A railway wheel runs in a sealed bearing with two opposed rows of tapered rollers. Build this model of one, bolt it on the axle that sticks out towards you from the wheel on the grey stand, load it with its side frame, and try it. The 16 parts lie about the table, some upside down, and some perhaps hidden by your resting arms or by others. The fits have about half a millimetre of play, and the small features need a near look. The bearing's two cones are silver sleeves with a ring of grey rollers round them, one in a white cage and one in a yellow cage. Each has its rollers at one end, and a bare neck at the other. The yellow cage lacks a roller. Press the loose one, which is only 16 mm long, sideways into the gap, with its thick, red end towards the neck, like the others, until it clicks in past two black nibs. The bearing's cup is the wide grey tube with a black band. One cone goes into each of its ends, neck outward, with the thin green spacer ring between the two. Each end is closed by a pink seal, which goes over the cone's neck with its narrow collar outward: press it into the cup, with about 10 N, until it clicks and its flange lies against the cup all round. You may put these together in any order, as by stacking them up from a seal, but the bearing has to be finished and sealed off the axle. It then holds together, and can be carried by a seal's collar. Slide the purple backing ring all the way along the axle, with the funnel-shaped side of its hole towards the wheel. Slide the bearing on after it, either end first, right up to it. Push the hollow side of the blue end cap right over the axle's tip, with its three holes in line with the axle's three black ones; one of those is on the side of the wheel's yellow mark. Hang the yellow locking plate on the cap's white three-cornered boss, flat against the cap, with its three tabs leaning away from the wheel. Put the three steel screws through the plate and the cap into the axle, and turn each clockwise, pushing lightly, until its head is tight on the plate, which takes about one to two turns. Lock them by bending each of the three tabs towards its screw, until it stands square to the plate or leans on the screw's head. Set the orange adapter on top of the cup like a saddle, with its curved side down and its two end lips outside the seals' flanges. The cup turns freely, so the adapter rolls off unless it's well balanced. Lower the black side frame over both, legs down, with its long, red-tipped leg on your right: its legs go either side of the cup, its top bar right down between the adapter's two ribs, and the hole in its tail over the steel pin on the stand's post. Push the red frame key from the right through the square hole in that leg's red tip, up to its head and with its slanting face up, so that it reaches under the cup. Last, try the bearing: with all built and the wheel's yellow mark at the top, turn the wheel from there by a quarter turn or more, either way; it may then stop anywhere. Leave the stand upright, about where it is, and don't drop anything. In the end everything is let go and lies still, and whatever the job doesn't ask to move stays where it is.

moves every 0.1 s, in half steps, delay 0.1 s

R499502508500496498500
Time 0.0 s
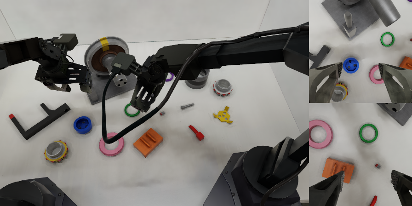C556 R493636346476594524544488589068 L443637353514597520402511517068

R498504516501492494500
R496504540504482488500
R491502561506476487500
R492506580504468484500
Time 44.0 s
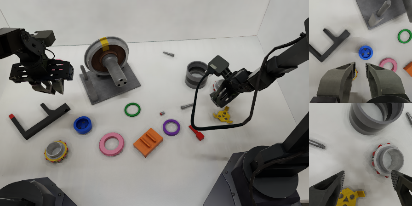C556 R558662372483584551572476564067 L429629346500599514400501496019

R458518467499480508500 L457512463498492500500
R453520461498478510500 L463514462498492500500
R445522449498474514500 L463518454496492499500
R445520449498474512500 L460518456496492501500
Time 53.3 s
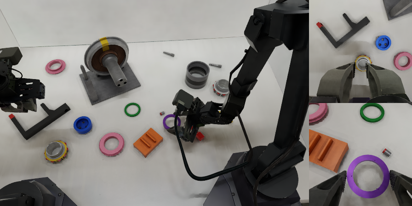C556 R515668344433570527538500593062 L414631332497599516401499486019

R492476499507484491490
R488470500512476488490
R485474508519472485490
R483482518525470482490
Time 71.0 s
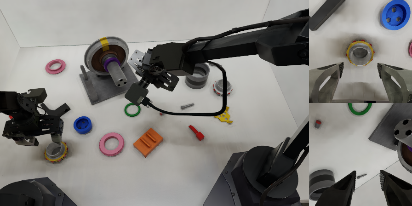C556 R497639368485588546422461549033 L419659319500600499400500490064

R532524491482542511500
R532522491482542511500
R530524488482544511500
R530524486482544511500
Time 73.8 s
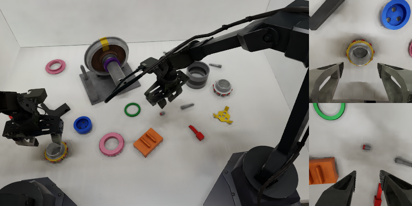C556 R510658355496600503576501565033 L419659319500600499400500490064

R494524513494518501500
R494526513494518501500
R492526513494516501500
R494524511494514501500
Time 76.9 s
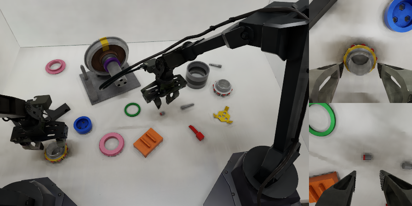C556 R508664358495600499586505550033 L419669320500600499400500490064

L501518496
L498512498
L500510498
L499510496
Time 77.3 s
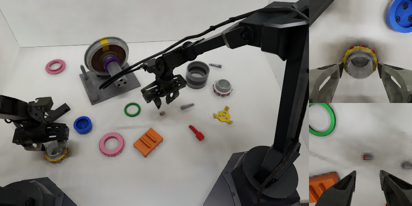C556 R508664358495600499586505550033 L419671320500600499400500490064

L501508496
L499504496
L499502494
L499502494
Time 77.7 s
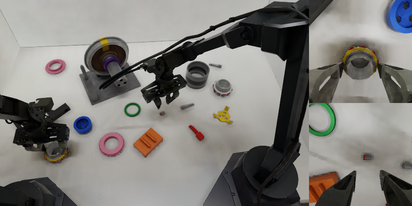C556 R508664358495600499586505550033 L419671320500600499400500490064

L501502496
hold
hold
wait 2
L500500498500502500460
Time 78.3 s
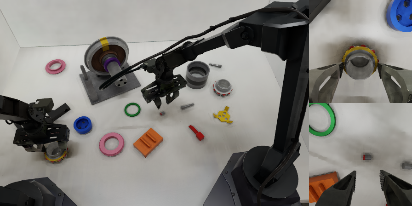C556 R508664358495600499586505550033 L419672319500600499400500491064

L500500500500502500460
L500500500500500500460
L500500500500500500460
L500500500500500500460
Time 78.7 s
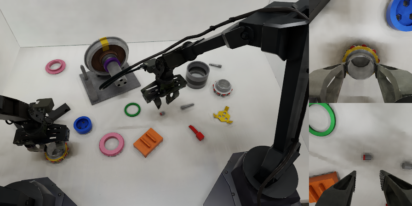C556 R508664358495600499586505550033 L419672319500600499400500491049

L500500500500500500460
L500482502
L500464500
L500452502
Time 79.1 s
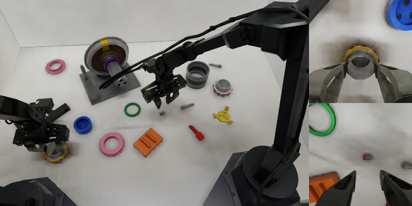C556 R508664358495600499586505550033 L419670319500600498400500491050

L499448504
L499464506
L498480510
L498490512
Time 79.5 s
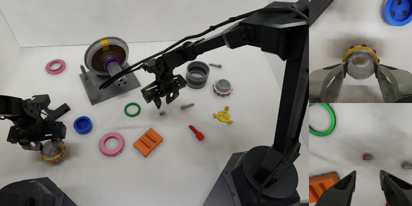C556 R508664358495600499586505550033 L419664317501600497400500491050

L498492514
L498492514
L498492514
L498494514
L498496510
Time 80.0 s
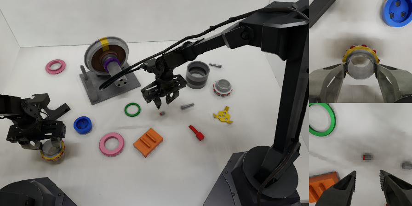C556 R508664358495600499586505550033 L419664318501600498400500491050

L497498506
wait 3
R500506498
R498512500498502500500
R500526502498504500500
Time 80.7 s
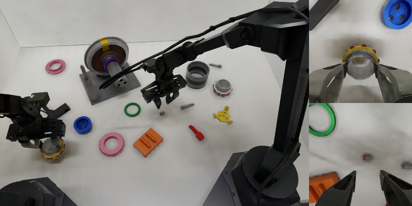C556 R508665358495600498586505550033 L419663319500600498400500491050

R500536502498506500500
R497526504
R497524504
R499524504
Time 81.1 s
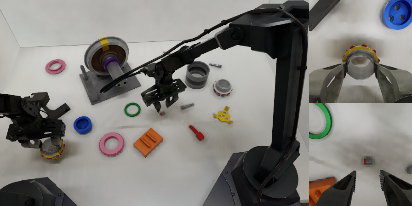C556 R507670358496600497587505549033 L419663319500600498400500491050

R500526502500504500500
R500518502
R500514502
R500514502
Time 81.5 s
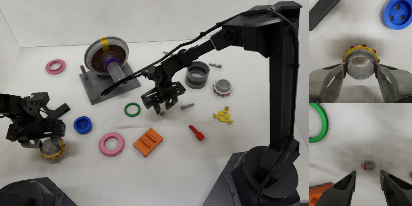C556 R507673358496600497588505548033 L419663319500600498400500491050

R500516502
R500516502
R500514500
R498510502
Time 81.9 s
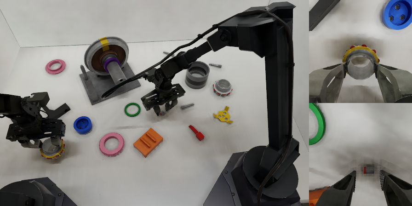C556 R507676358496600498588505548033 L419663319500600498400500491050

R499506504
hold
hold
hold
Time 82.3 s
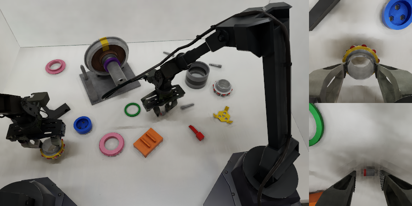C556 R507677358496600498588505548033 L419663319500600498400500491050

hold
R500500502500502500468
R500500500500502500468
R500500500500502500483
R500500498500500500486
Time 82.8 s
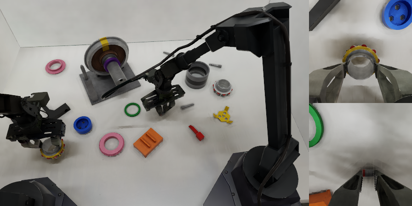C556 R507677358495600498588505547015 L419663319500600498400500491050

R500498500500500500486
R500498500500500500486
R500482498
R502464498
R500448500
R497440504
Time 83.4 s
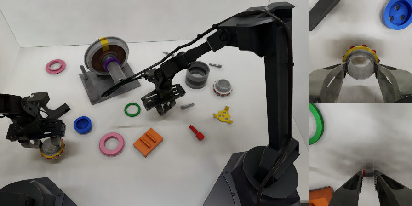C556 R507674358496600497588505546015 L419663319500600498400500491050

R498458502
R499476504
R497486504
R497488504
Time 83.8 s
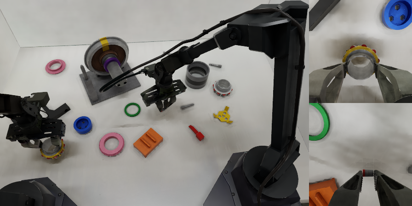C556 R508670358496600496589505546015 L419663319500600498400500491050

R497488504
R497488504
R498492502
R498494502
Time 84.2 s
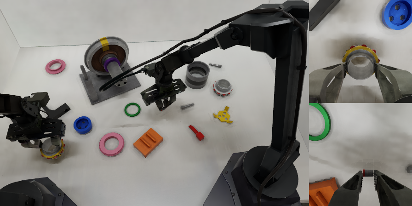C556 R507669358496600497588505546015 L419663319500600498400500491050

hold
hold
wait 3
R507498491 L502496500502504500490
R517494482 L500492502506508503490
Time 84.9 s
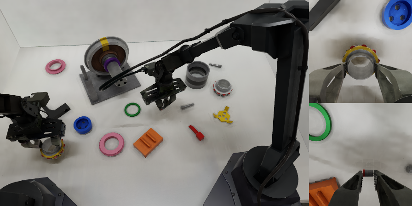C556 R507668358495600498588505546015 L419663319500600499400500491050

R537490459 L502484502512516504490
R551490443 L502480498514524504490
R546492448 L505484493510522503490
R549496447 L505484493511522506490
